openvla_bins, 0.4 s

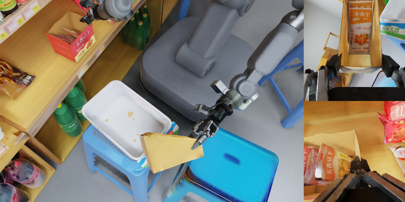R -323 -368 1169, -68 -3 73, 49 -76 43, 2. L 129 154 878, -69 70 -18, -22 3 97, 71. Camera 960, 2 -48 -88

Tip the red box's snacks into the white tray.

127 117 119 128 128 128 0 97 122 121 78 156 132 87
